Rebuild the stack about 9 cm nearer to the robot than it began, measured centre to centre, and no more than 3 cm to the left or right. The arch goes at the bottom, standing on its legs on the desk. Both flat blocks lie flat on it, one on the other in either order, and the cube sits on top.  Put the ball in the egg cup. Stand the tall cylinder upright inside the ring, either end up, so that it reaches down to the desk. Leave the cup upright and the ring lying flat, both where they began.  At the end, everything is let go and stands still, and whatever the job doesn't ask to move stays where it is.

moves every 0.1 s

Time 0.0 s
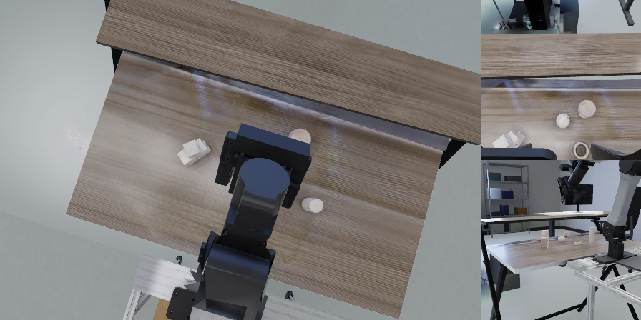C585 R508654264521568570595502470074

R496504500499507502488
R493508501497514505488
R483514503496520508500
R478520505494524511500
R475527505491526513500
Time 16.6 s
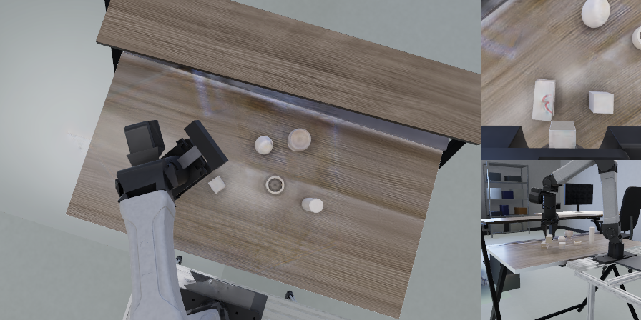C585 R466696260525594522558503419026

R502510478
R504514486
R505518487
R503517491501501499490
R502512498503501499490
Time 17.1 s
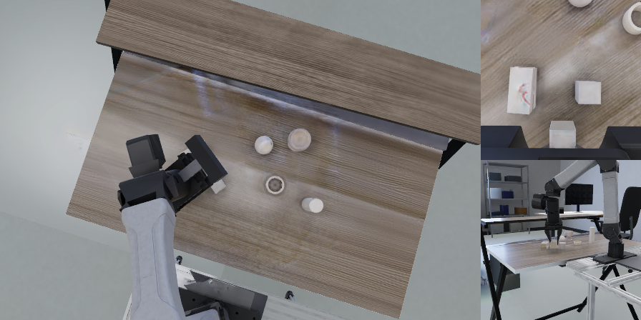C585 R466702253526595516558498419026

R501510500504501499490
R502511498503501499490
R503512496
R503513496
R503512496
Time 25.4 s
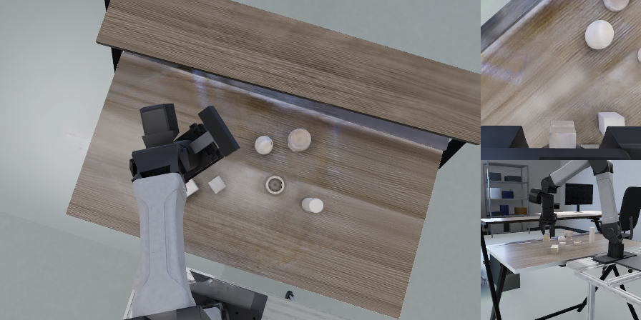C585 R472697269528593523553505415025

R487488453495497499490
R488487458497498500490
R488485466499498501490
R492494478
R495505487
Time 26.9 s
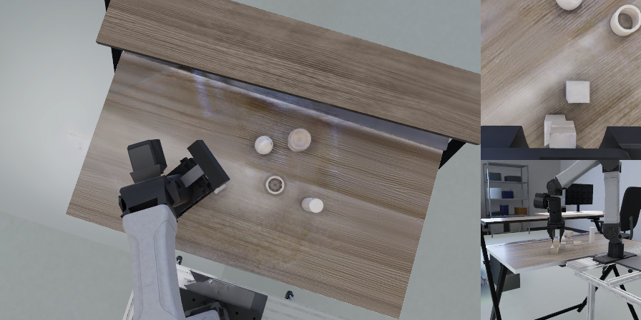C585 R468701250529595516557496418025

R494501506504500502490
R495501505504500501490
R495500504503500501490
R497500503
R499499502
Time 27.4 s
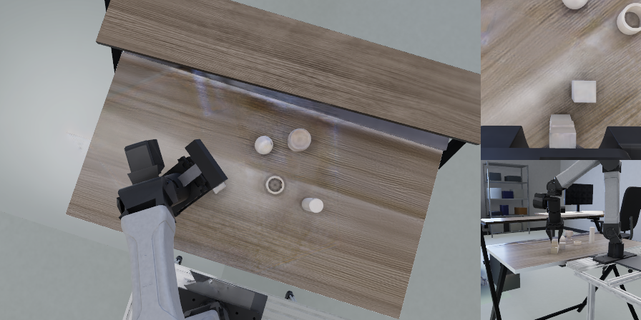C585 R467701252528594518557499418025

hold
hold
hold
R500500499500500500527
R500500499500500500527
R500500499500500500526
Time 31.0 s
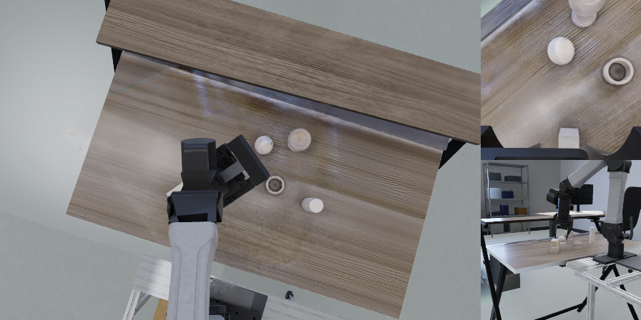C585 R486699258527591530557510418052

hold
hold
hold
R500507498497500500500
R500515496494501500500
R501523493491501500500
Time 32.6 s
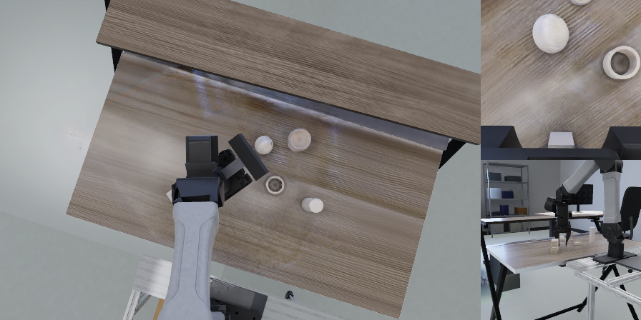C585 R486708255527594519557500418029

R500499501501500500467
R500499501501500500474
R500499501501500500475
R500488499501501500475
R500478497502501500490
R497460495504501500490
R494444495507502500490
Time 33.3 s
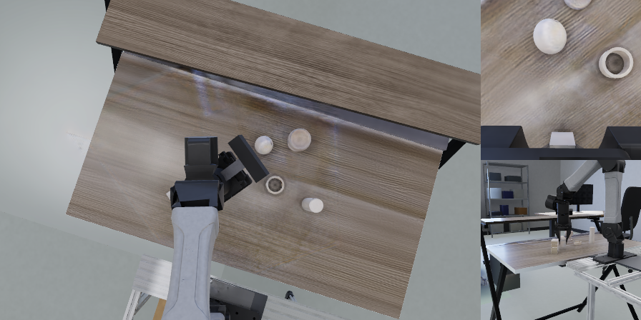C585 R486705255527594520557501418025

R481441491504503500490
R470447484499503499490
R460464480495501499490
R463477479493501499490
R471485482493502498490
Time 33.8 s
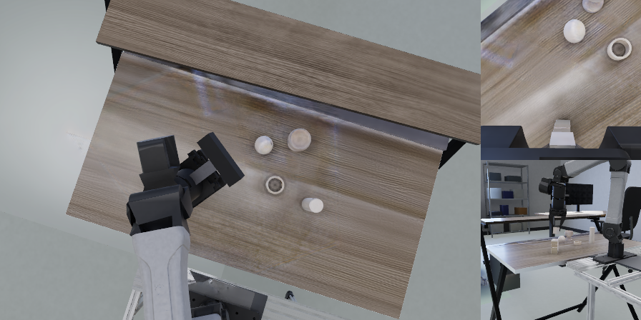C585 R472685255524593526558508419025

R482489487495503498490
R491501491495503497490
R498513492494502496490
R500518493494501495490
R500519493494500495490
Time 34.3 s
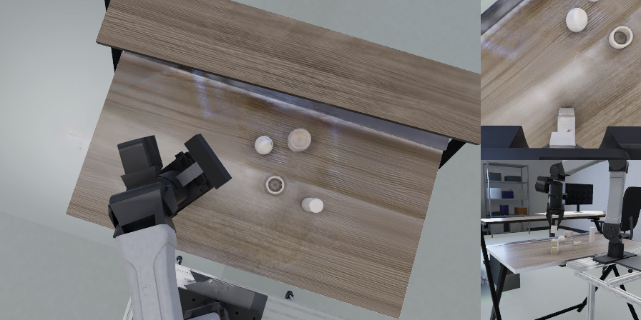C585 R467685253524594524557506418025

R500519493495500496490
R501519495496500496490
R500518496497500496490
R499517498497500497490
R499517498497500497490
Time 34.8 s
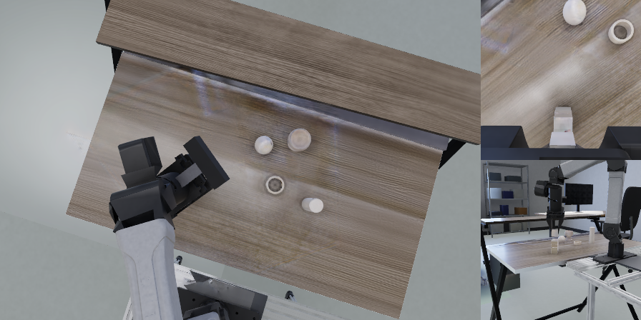C585 R467689252525595521557503418025

R500514498498500497490
R500512497498500497490
R500509497498500497490
R500508498498500497490
R501508497498500497490
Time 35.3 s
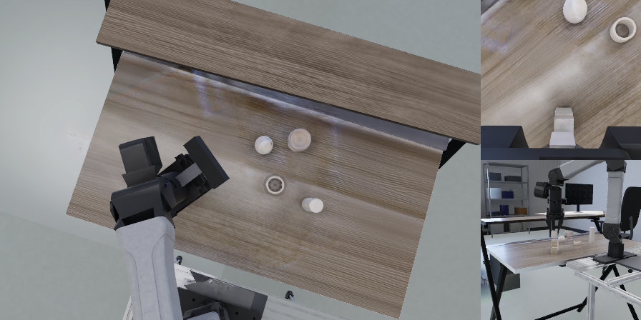C585 R467690252525595521557503418025

R501508497498500497490
R501507497498500497490
R502505498
R502502499
hold
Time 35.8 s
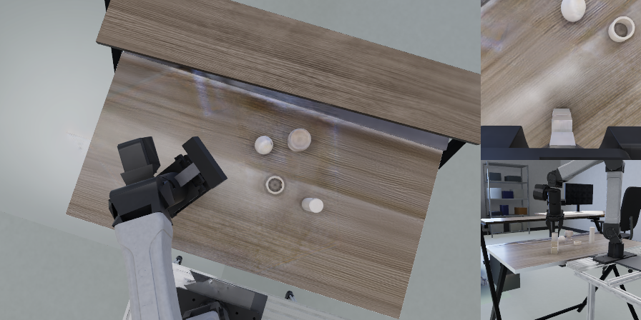C585 R467692252527594519557500418025

hold
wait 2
R500501499
R500503499499500500490
R500503500499500500520
R499502501499500500520
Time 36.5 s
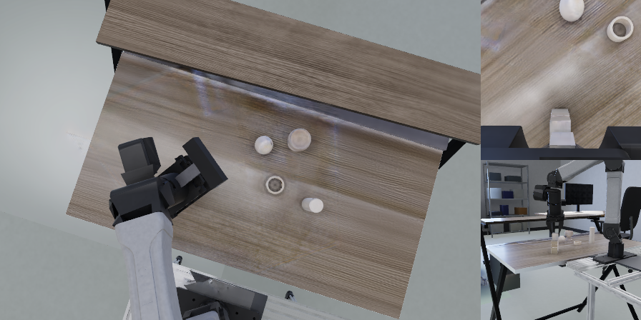C585 R467693251528594518557499418035

R499501501499500500519
hold
R499488503505499502518
R498477504510499503519
R504462511517496504510
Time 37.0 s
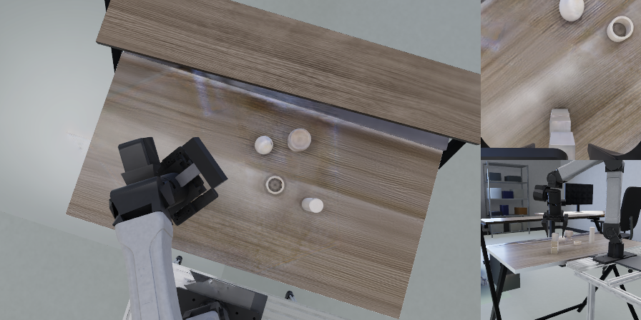C585 R467693251528594518557499418067

R509449518523494505500
R522461524520492502500
R532479528513491498500
R537495529507489495500
R526500522504489496500
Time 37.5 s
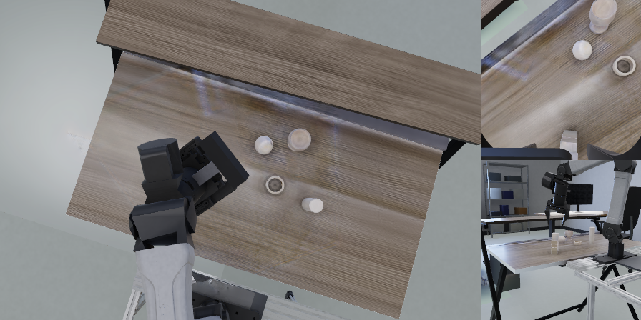C585 R477681260527588539560516422064

R525503522502488496500
R527506522500489496500
R533507525500489495500
R526503521501491496500
R525499524503490496500
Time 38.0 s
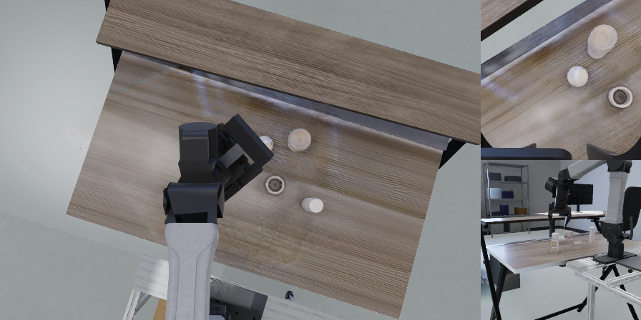C585 R489686266530587539566510426064

R528496527504489496500
R534497532504489496500
R528494528504491497500
R527493529505491497500
R528492529505491496500
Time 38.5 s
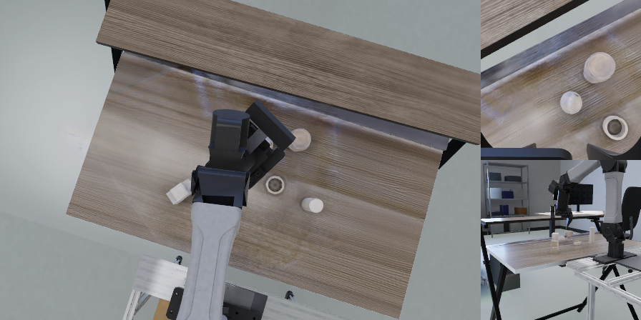C585 R501689272532586540571506430064

R531494531505492496500
R529495527504494497500
R521499521504494498500
R513502517504494499500
R510505515503494499500
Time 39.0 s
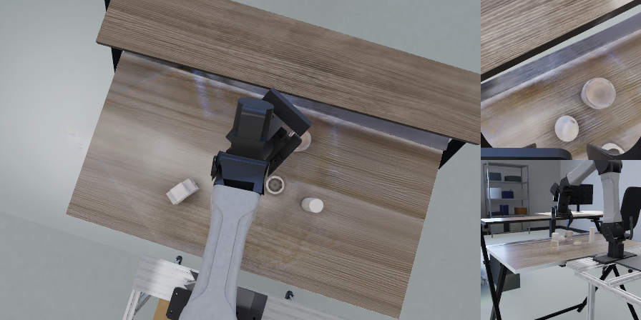C585 R509691277533585541573504432064

R508507512502495500500
R508508509501496500500
R507508507501496500500
R506507506501496500500
R505508504501497501500
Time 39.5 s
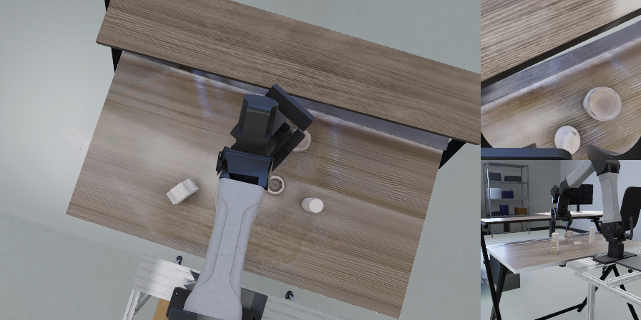C585 R511694280534584543574504433064

R505510503500497501500
R504510502500497501500
R503507502500497501500
R502504501500497501500
R502502501500497501500
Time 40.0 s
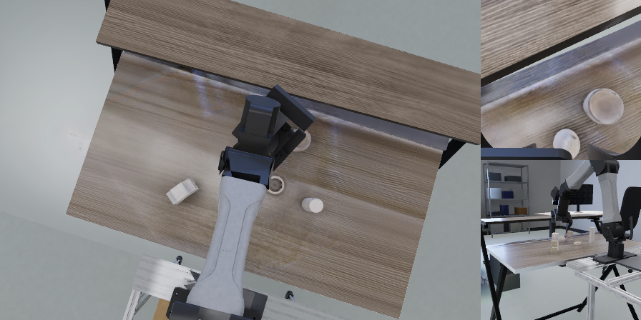C585 R512696280534584543574504433064

R502502501500497501500
R502503501500497501500
R501503501
R500502500
R499502499
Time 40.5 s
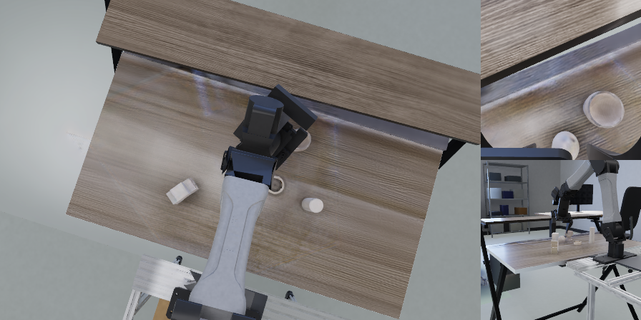C585 R513697281533584544576504435064

hold
hold
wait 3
R500508498497500501500
R499517496495500501500
R499526494492500502500
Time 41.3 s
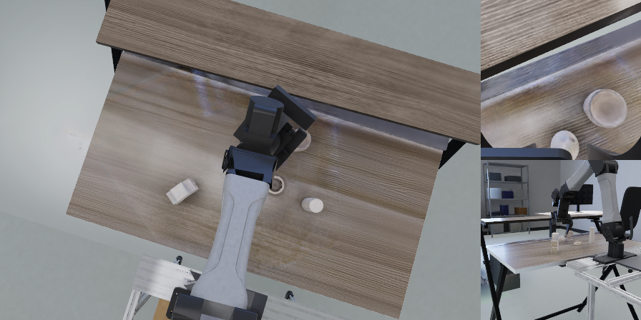C585 R513700280532585541576503435064

R499530494491500502500
R499520496493500502500
R500509498497500501500
R500499500500500500493
R500496501500500500493
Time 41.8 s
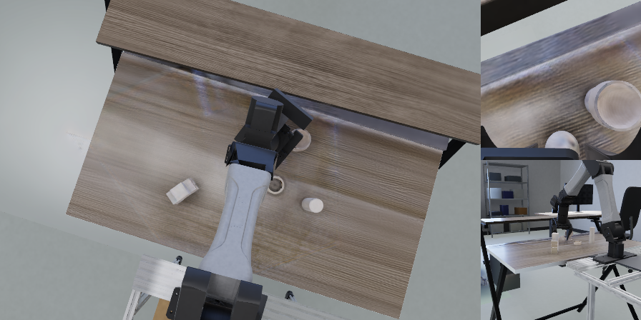C585 R512707278529589535576500435056

R500497501500500500494
R500497501
R500497501500500500493
R500497501
R500497501500500500460
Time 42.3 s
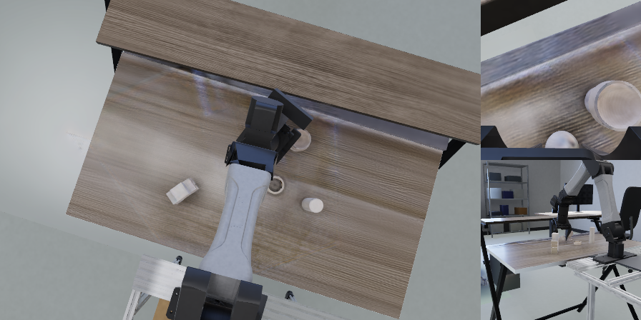C585 R512707278529589535576500435044

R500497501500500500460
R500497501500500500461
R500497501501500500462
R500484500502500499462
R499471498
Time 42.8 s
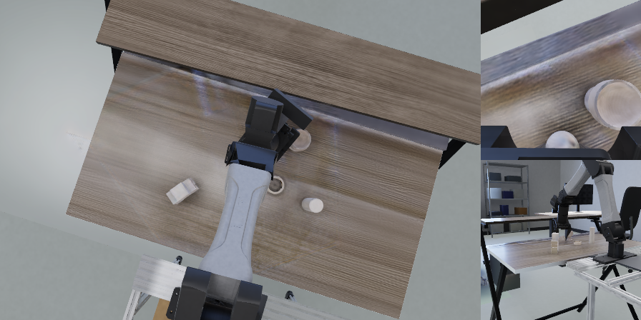C585 R512707278529589535576500435038

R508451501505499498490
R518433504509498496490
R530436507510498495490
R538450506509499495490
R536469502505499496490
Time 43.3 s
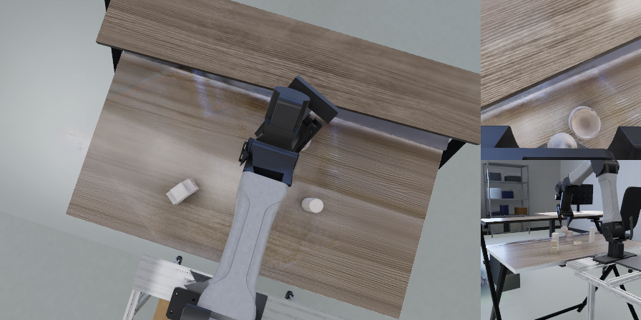C585 R523688281534584542575503434025

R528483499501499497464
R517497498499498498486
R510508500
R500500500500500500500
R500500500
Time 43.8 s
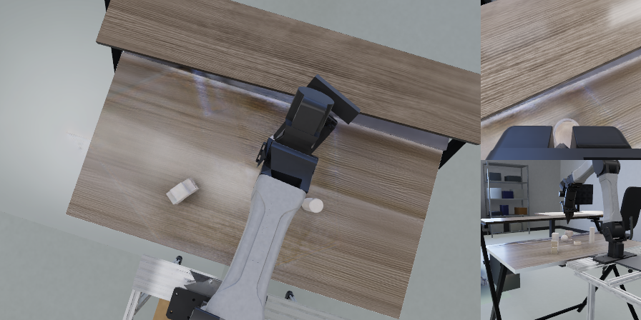C585 R529685281536583543576501435000

hold
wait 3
R499499503503506498540
R499499505507512495540
R495501505510519493540
R491503503512524491535
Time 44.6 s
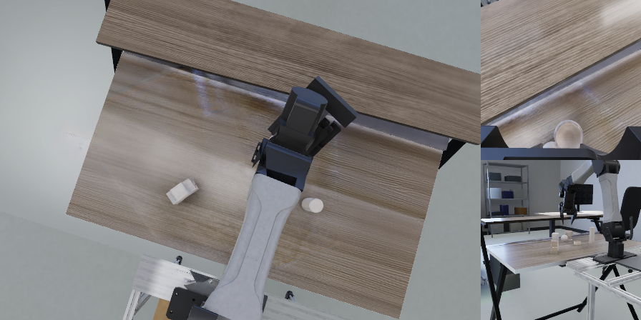C585 R528687281542581541569501428051

R484503502513523492517
R483498504515522492509
R492492505514517493500
R498496504512514494500
R502500502510510495500
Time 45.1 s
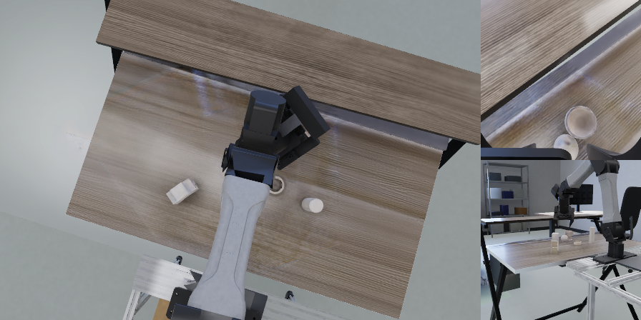C585 R522691282553576539556503417064

R501505500509508495500
R498505500507506496500
R498502502507505496500
R499500503507504496500
R499502502506504497500
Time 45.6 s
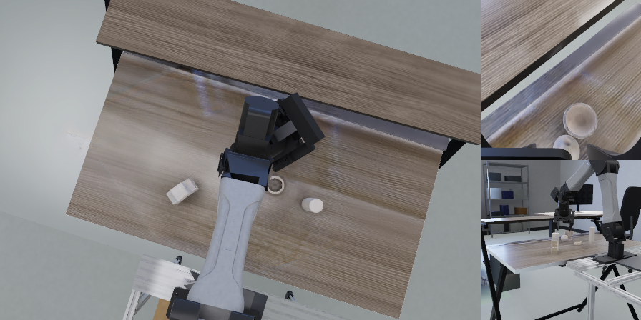C585 R521695281556573538552505415064

R498505500505503497500
R497506500505503497500
R498505500504503497500
R499502500504502498500
R500499501504502498500
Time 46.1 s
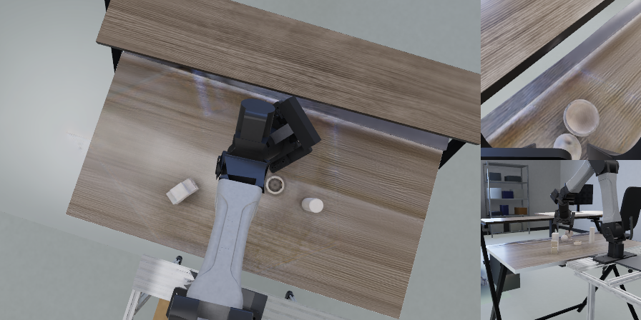C585 R520697281557572539551506414064

R500500500503502498500
R500500499502502498500
R500501499502502498500
R499500499502502498500
hold
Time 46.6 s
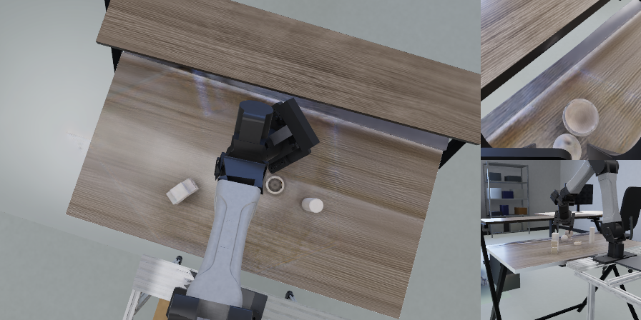C585 R520698281558572539550507414064

R500497501
R501496501
R501496501
R500497500
R500497499
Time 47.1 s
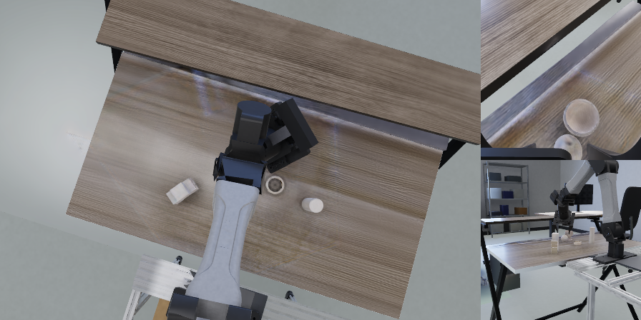C585 R520697281559570539549507413064

R500497499
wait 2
R500502499
R500502499
R500511496497500500500
R501519494494501500500
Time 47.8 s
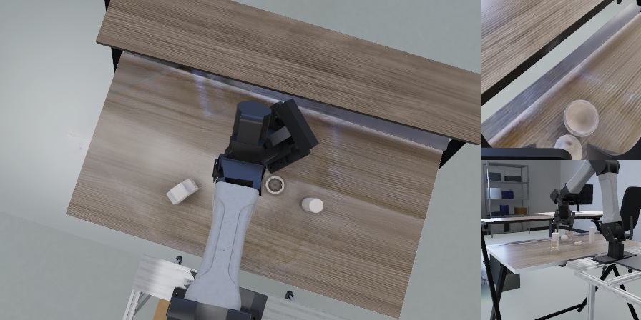C585 R520697281559570540549507413064

R501528493492501501500
R502535494489501501500
R501534495490501502500
R501528496492501501500
R502516498495501501492
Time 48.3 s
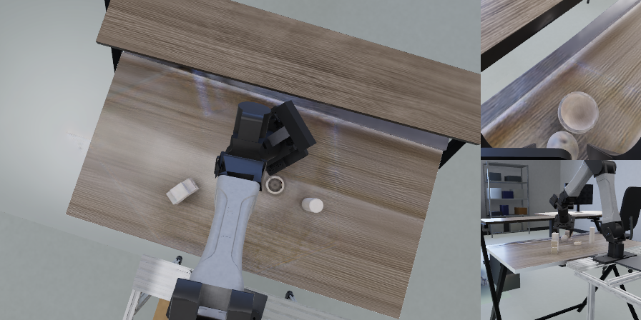C585 R520703279559573535549502413062

R502512499496501501492
R502512499496501501493
R502512499496501501500
R502510499497500500493
R501505501
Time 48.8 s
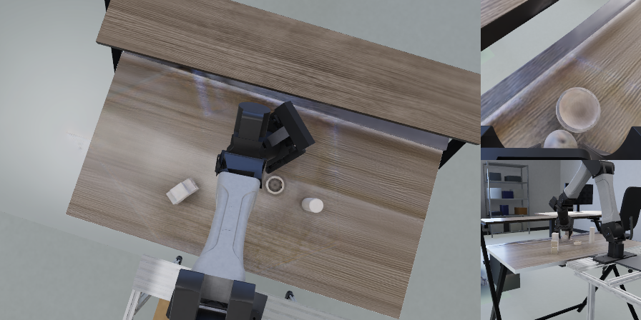C585 R520706278558574532549500413049

R501500502500500500460
R501498502500500500460
R501499502500500500461
R500499501500500500462
R493488492496500501462
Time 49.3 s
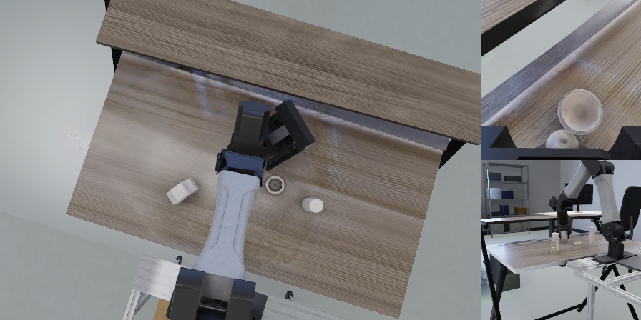C585 R520706279558574532549500413038

R486477483492500501490
R490455487495499501490
R493435494499498501490
R511435502505498500490
R524447507508499499490
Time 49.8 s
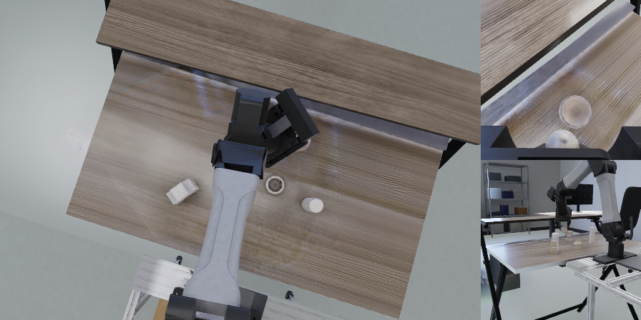C585 R519693279558576529549496413038

R530468504506498499490
R528482500503498500490
R517494501502496501490
R508500505502495501490
R504506506502495501490
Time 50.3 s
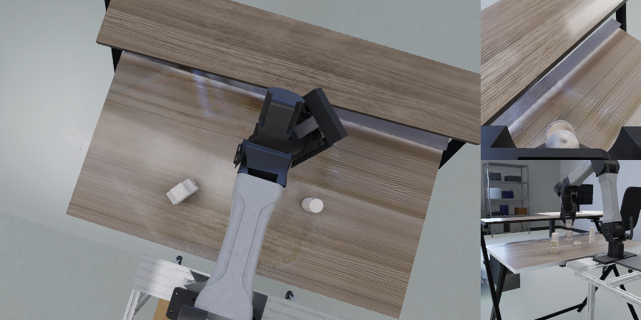C585 R530687279560574530546499411038

R503509507502496501490
R503512505502497501490
R503515503501497501490
R502516501501497501490
R502517500500497501490
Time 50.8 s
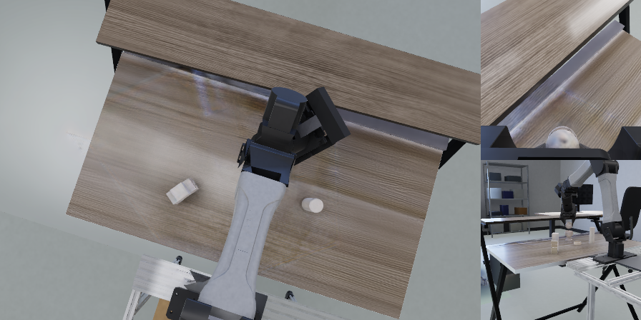C585 R532689280560573532546500411038

R502518500499497502490
R501515500500497502490
R499512500500497502490
R498509500500497501490
R497507500500497501490
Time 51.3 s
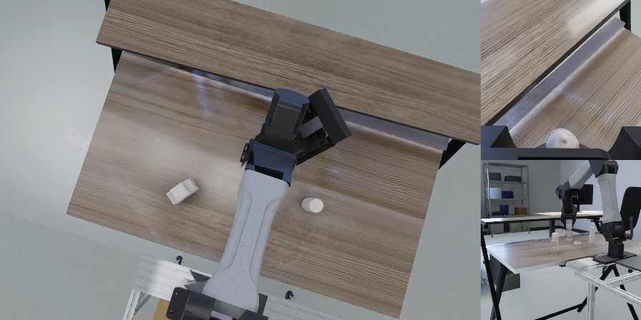C585 R533691280560574531546500411038

R497508500500497501490
R498508500500497501490
R498507500500497501490
R498504500
hold
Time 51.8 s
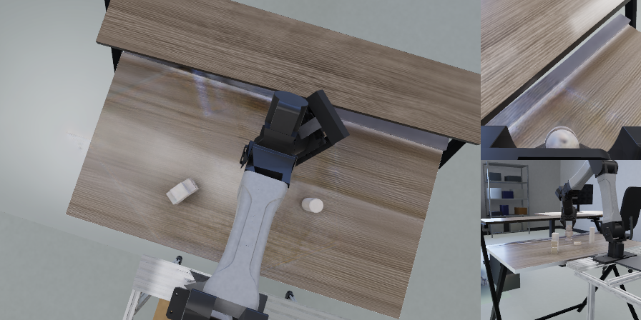C585 R532693280558574533549500413038

hold
hold
hold
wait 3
R500499499500500500520
R500499499500500500520
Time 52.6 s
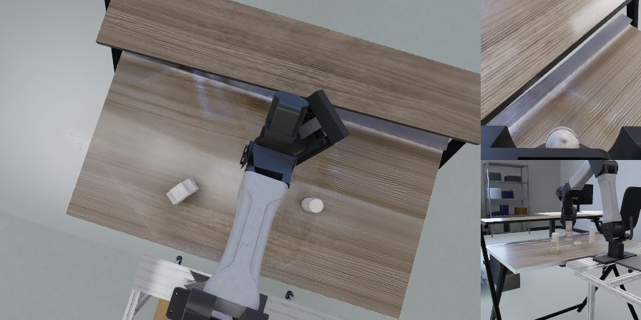C585 R532693280558574533549501413047

R500499499500500500520
R500499500
R499488499503500499500
R498476499506500498500
R496463492507496500500
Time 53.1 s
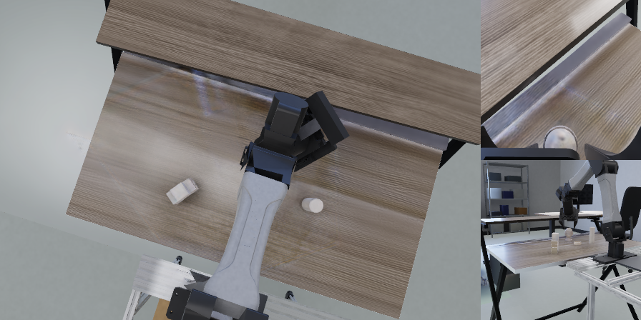C585 R532693280558574533549500413058

R495448486508493501500
R496454473502489505495
R497471460493486510495
R494491463489487510500
R493499459485486512500
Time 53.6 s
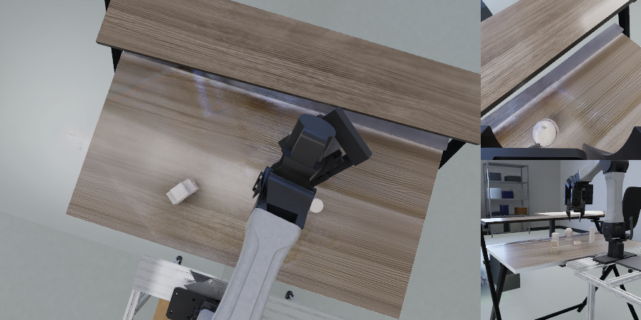C585 R534682270550577539556505417053

R492494458485485512500
R492489468490487509500
R497481466491487508500
R498478464491485509500
R497478472493487507500
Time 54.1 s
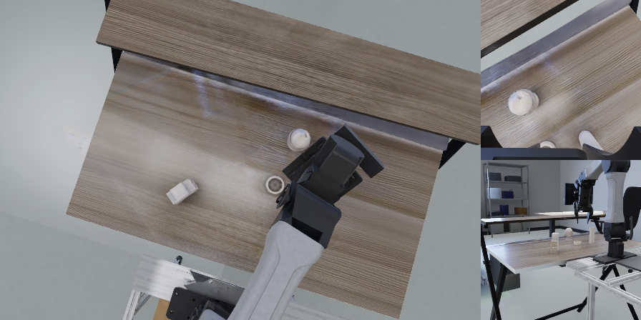C585 R535683256534589531566501425053

R502478472494489506500
R502480475495490505500
R504479477496491504500
R504487482496493503500
R500495488497495503500
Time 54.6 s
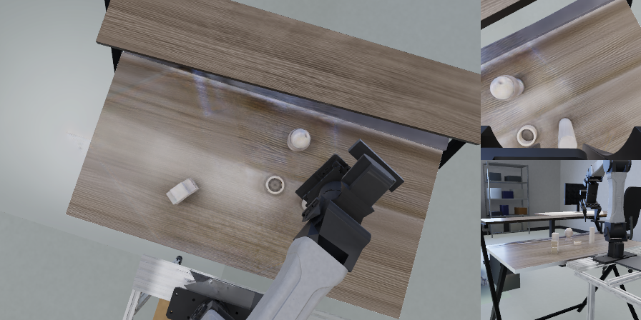C585 R539680248527592527571500430053

R497501493497495503500
R497503495497496503500
R498505494497498503500
R498508493496498503500
R498511493496499504500
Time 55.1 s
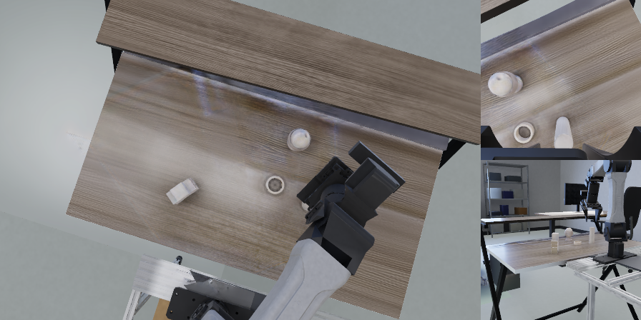C585 R539681246525593527574500433053

R497513493495499504500
R497512494496499504500
R497509496497499503500
R497506497497499503500
R497505498498499502500
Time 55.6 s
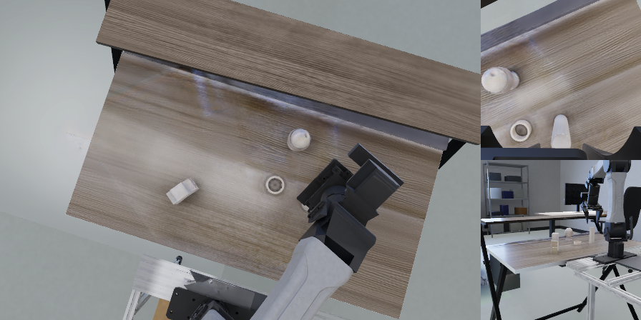C585 R539683245524594526574500433053

R497504498498499502500
R497504498
R497504498
R497503498
R497502498
R498501498
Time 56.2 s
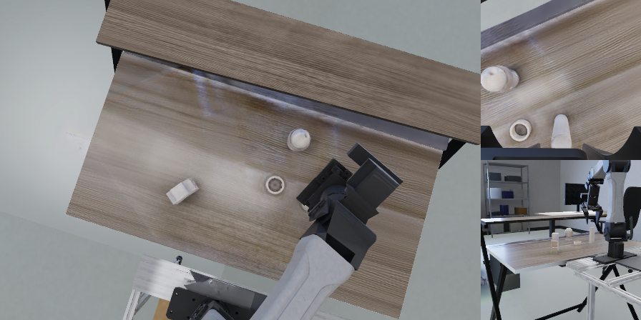C585 R539684245522594525575500434053

R498501498
hold
hold
hold
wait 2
R499511499497500503500
